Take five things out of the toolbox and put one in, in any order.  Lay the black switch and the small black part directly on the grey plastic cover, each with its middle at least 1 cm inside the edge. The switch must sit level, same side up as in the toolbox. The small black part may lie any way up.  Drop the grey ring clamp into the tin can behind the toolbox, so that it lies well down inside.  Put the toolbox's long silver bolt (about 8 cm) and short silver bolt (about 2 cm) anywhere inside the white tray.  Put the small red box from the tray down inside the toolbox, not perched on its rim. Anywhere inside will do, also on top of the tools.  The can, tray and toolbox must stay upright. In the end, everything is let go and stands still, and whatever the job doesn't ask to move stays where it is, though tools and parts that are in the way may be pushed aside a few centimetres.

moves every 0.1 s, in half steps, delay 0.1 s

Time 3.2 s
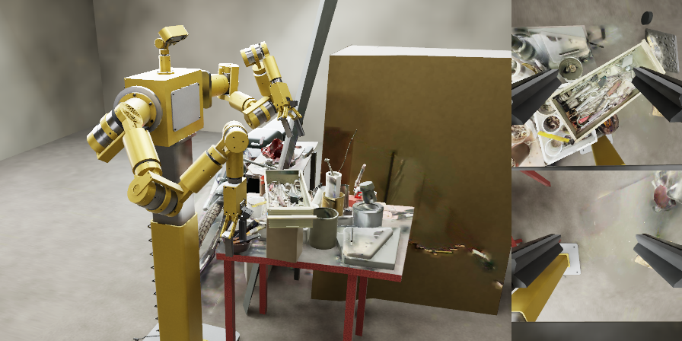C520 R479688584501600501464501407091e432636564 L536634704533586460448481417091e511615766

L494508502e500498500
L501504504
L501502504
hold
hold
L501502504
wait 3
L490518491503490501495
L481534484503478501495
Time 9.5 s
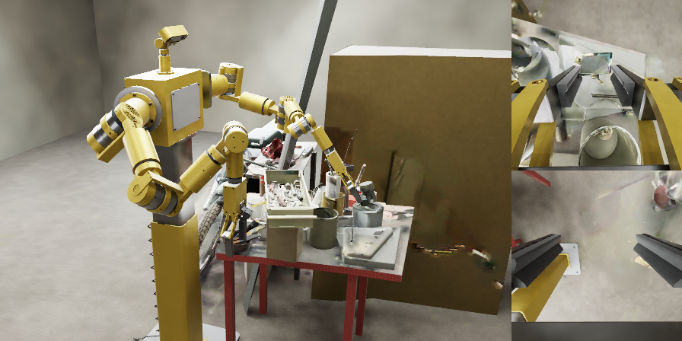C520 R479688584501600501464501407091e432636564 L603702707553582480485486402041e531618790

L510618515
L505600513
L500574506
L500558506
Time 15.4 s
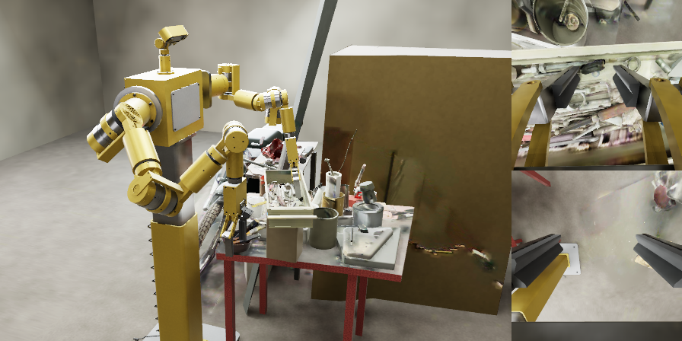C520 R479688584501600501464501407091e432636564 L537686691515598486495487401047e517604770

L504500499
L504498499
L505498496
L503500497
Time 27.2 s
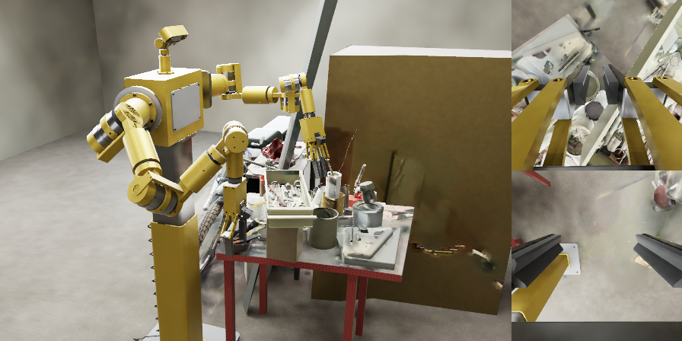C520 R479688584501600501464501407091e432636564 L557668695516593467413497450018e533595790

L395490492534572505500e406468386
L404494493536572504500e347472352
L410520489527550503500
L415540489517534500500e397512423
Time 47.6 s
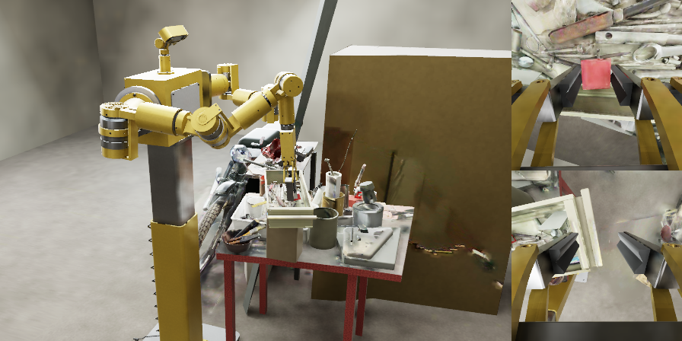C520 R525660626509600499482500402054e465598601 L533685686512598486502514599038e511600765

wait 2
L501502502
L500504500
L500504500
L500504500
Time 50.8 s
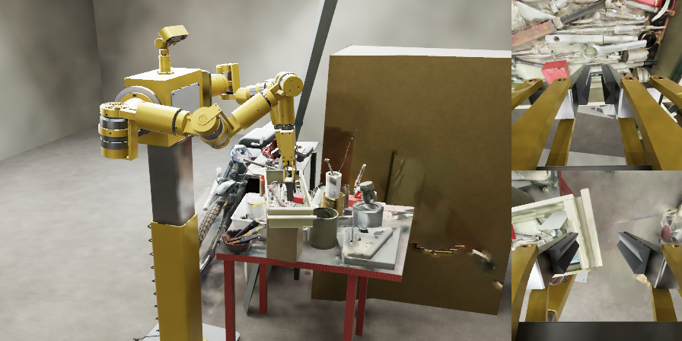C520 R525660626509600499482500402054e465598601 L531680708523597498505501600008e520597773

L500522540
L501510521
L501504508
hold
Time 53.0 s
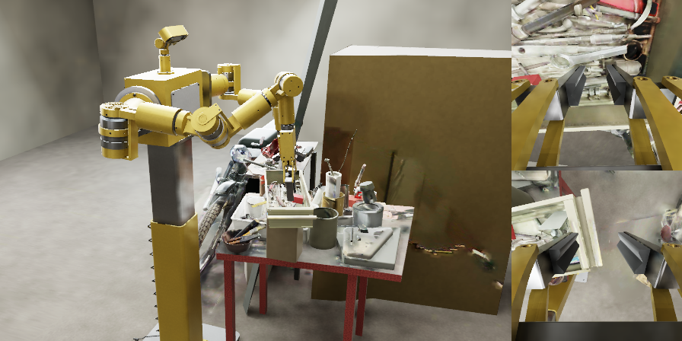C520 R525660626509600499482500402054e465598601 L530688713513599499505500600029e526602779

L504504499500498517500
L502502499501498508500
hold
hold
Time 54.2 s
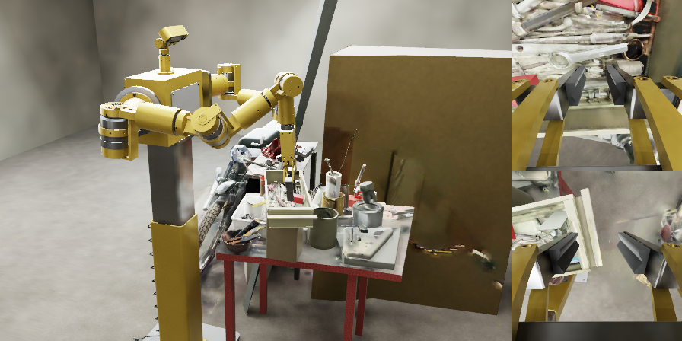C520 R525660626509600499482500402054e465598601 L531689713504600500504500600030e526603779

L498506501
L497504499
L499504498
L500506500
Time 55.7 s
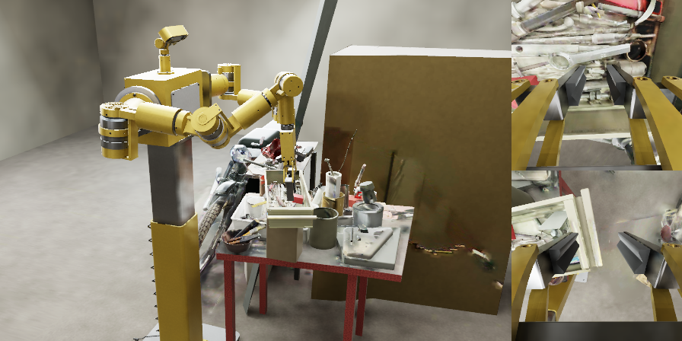C520 R525660626509600499482500402054e465598601 L530690712504600499504500600028e526603779

L500500500500500500495
L500500500500500500495
L500500500500500500495
L500500500500500500495
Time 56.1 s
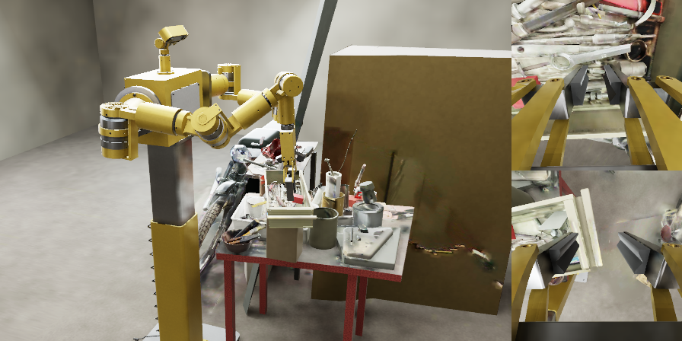C520 R525660626509600499482500402054e465598601 L530690712505600499504500600022e526603779

L500500500500500500495
L500500500500500500495
L500500500500500500495
L500500500500500500495
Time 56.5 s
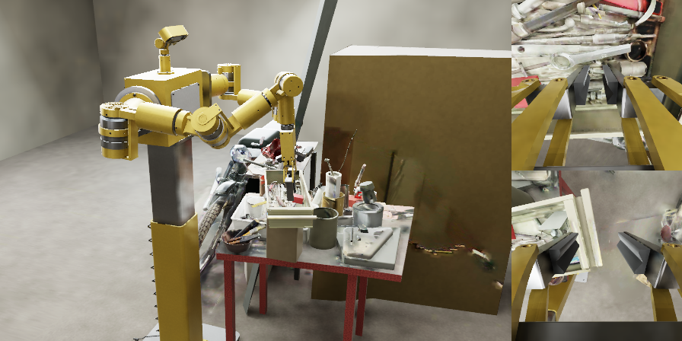C520 R525660626509600499482500402054e465598601 L530690712505600499504501600018e526603779

L502500499500500500495
L500480500500500500508
L500458500
L501454497500500500495
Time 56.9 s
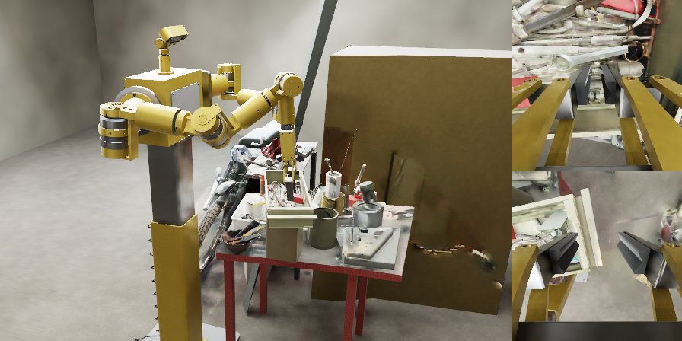C520 R525660626509600499482500402054e465598601 L530688713504600500504500600015e526602779

L500500500500500500495
L500500500500500500495
L499494503501500502495
L501492497500500500495
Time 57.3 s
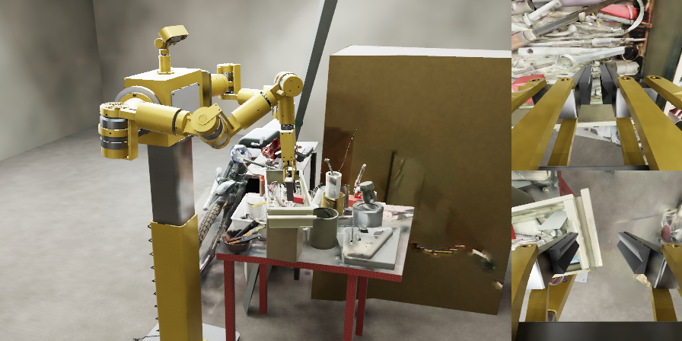C520 R525660626509600499482500402054e465598601 L530685713504600500505500600009e525600779

L500500500500500500495
hold
hold
hold
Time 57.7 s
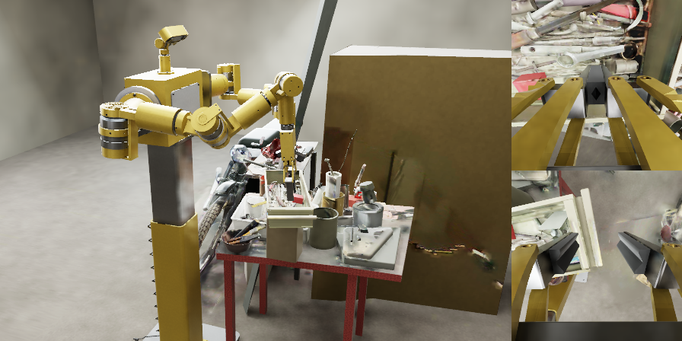C520 R525660626509600499482500402054e465598601 L530684713504600500504500600000e525600778

hold
L499502498499500498516
L499504498499500498516
L500508500500500500528
L499512498500500500518
L500512500500500500512
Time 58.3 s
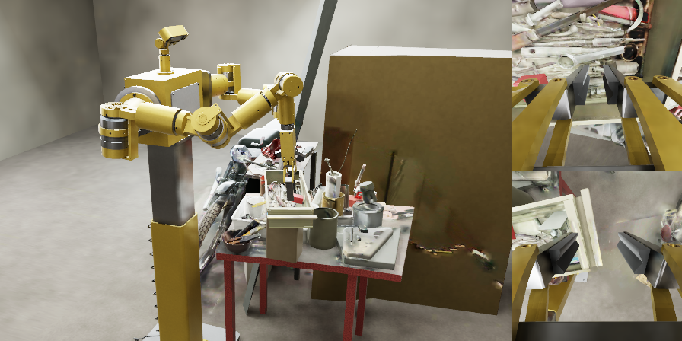C520 R525660626509600499482500402054e465598601 L529685712504600500505500600023e525600778

L500508500
hold
hold
hold
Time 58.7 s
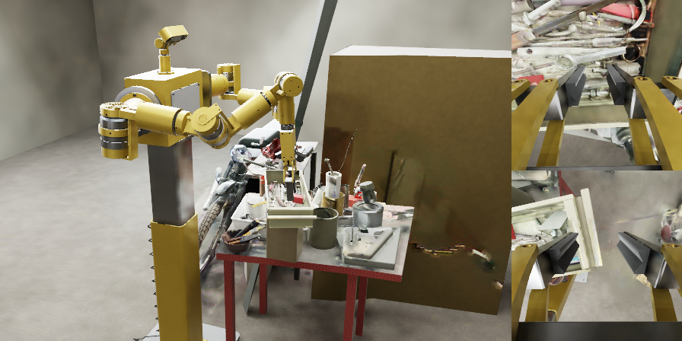C520 R525660626509600499482500402054e465598601 L529686712504600500505500600030e526602780

hold
L499504503494502500500
L500506506489504500500
L502508510488502502500
L503508509488500502500
L503508507492500501500
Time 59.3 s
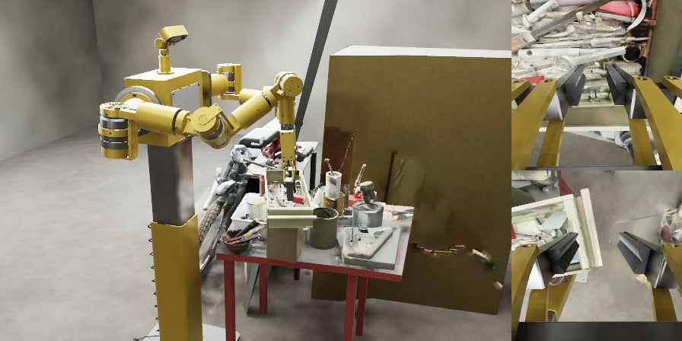C520 R525660626509600499482500402054e465598601 L529687713504600492506507600030e530604785

L502506506496500500500
L501504502
hold
hold
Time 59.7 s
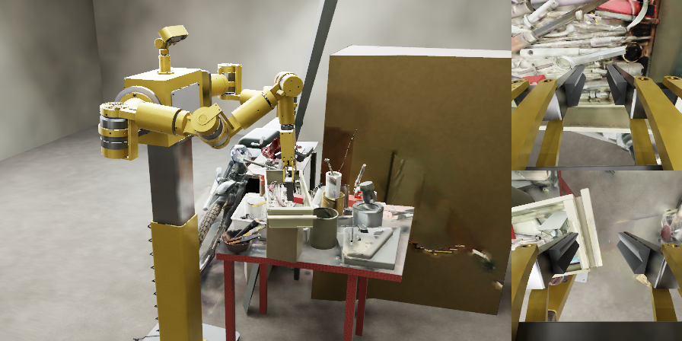C520 R525660626509600499482500402054e465598601 L530688713503599489507511599031e533605789

hold
L499500503501498502500
L500496504501494502500
L503498503500492500500
L503500503500494500500
L503504503
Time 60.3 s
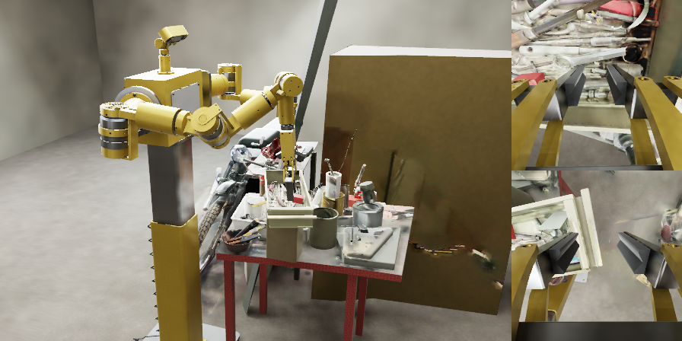C520 R525660626509600499482500402054e465598601 L530688713503599489502511599031e533606790

L501506502
L501504502
hold
hold
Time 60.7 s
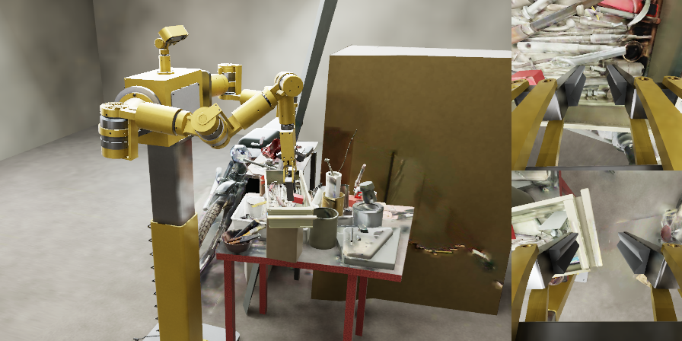C520 R525660626509600499482500402054e465598601 L531688713504599488501512599031e533606790

hold
hold
L498494501501500497500
L498486501502500495500
L499484498507502491489
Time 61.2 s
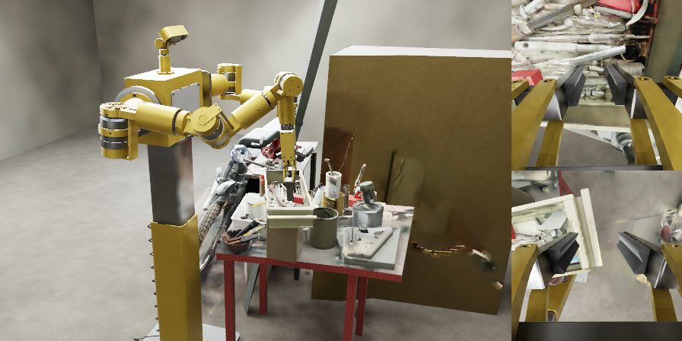C520 R525660626509600499482500402054e465598601 L531688714504599490501510599031e533605789

L501484497510502488489
L501488497512504485482
L501492497512504485489
L499496498507502491494
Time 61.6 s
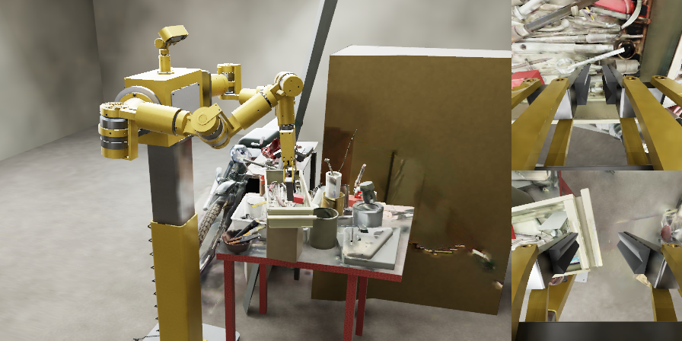C520 R525660626509600499482500402054e465598601 L531686715513599497504502600013e529602783

hold
hold
hold
hold
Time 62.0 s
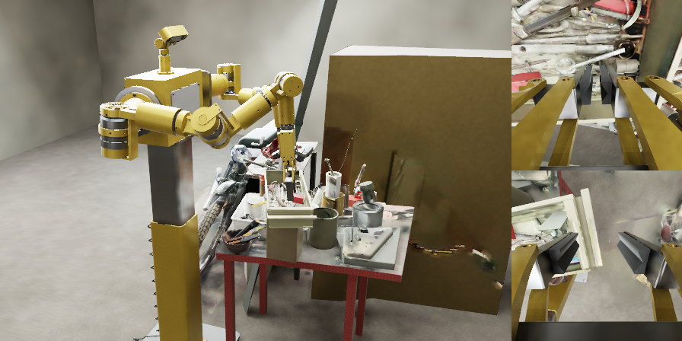C520 R525660626509600499482500402054e465598601 L530685714515599499505500600009e527601781

L502500499499500496500
L504500500498500494500
L504502500500502494500
L506500500499502492500
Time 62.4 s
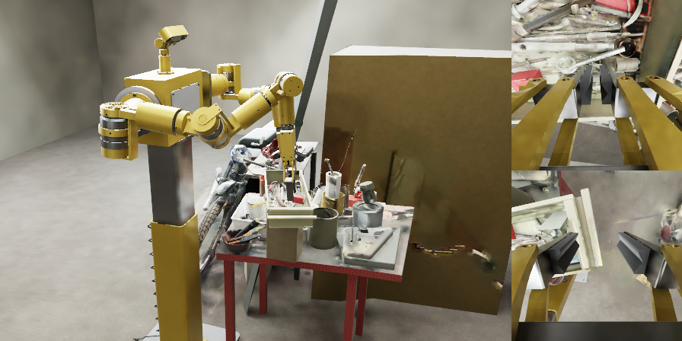C520 R525660626509600499482500402054e465598601 L531685714518598498504501600009e527601781

hold
L501502502
L500504500
L500506500
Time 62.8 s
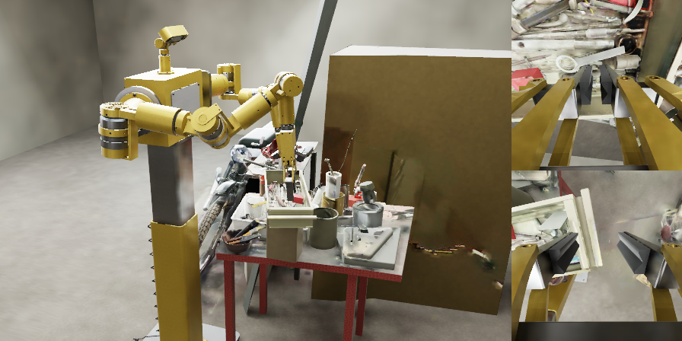C520 R525660626509600499482500402054e465598601 L532685714521598498505501600009e527601781

L500506500499498498500
L500506500
L500506500501500497500
L500506500
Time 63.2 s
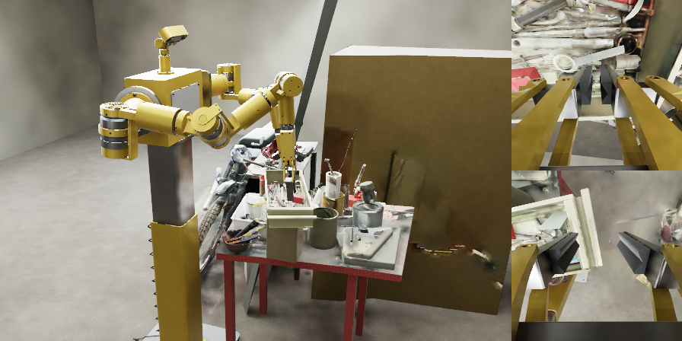C520 R525660626509600499482500402054e465598601 L532686715522598498504501600009e527601781

hold
L497502499
L496502500
L494504500
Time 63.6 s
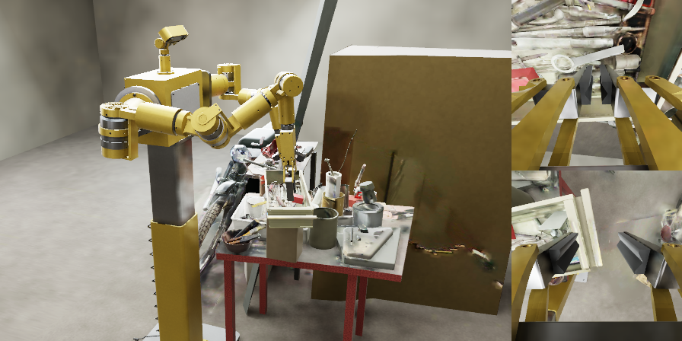C520 R525660626509600499482500402054e465598601 L532687715522597499504500600009e527602781

L495504498498500501500
L495504498
L500500500
L500500500
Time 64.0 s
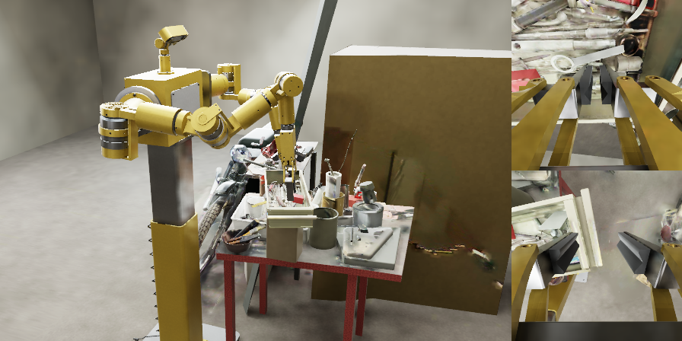C520 R525660626509600499482500402054e465598601 L532687714522597498504501600009e527602781

hold
hold
hold
L499500503500500496500
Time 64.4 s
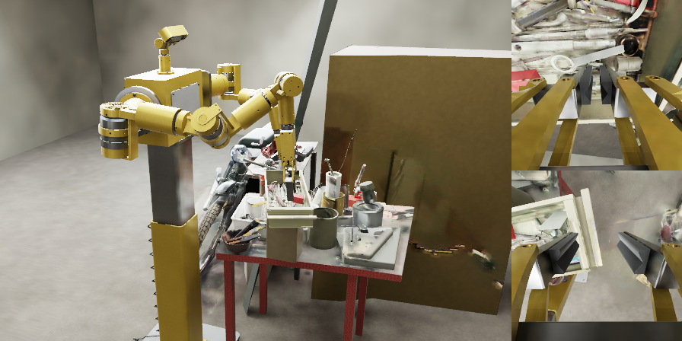C520 R525660626509600499482500402054e465598601 L531687714522597498504501600009e527602781

L500500504500500494500
L500498504499500492500
L500498504501500491500
L499500503501502491500
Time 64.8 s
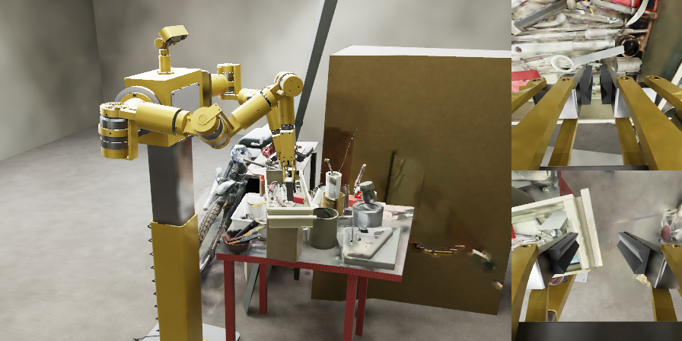C520 R525660626509600499482500402054e465598601 L531687715526597498504501600009e527602780

L499498503499500492500
L499498503500500494500
L500502500500502494500
L499504498499500492500
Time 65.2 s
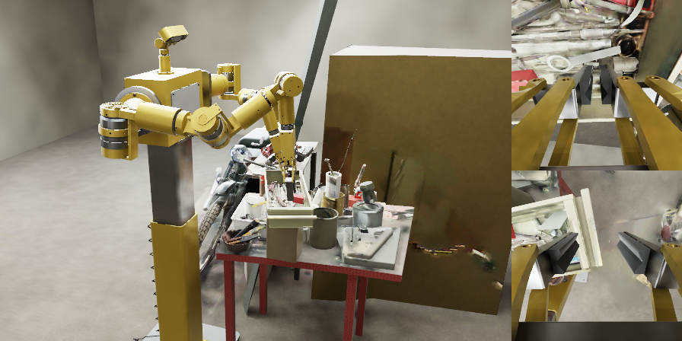C520 R525660626509600499482500402054e465598601 L531687716531595498504501600009e526602780

L498504501498500490500
L496504501500502494500
L496504500501502502500
L494502496500500506500
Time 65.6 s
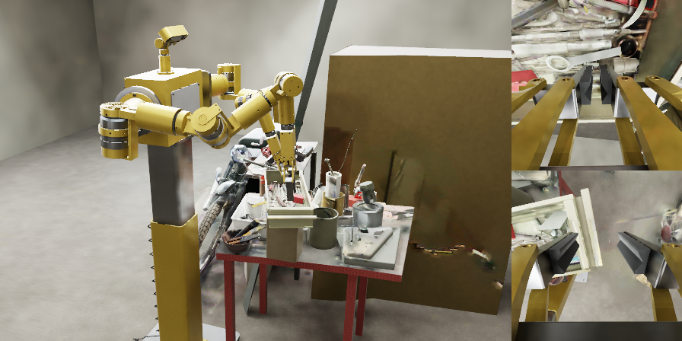C520 R525660626509600499482500402054e465598601 L531687716535594498504501600009e525602779

L496500495499498509500
L497500497499500509500
L497502497501500508500
L497500499
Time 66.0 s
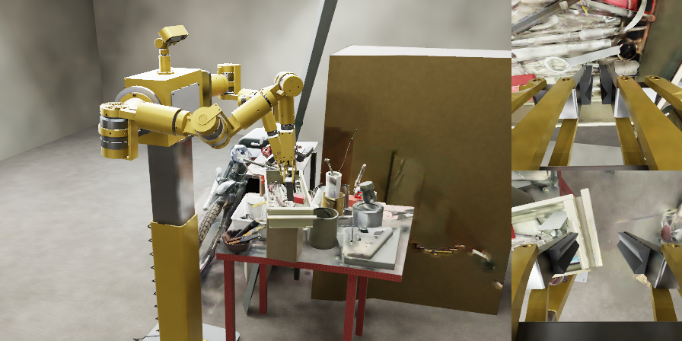C520 R525660626509600499482500402054e465598601 L530688716530595499505500600009e526603779

L497500497499498509510
L495502498499500513510
L497502497498500507507
L499502498500498506509
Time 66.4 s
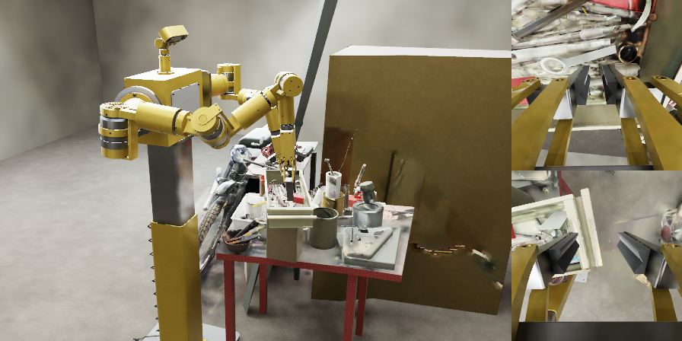C520 R525660626509600499482500402054e465598601 L530688715523597499505500600017e526603780

L495502498502500510508
L497500497501500508506
L499502498500500513505
L497504499499500520505
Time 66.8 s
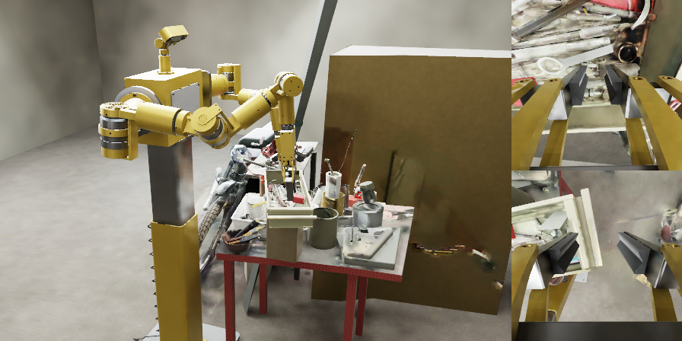C520 R525660626509600499482500402054e465598601 L529688715517599500505499600025e527603781

L500502500499498513500
hold
hold
hold
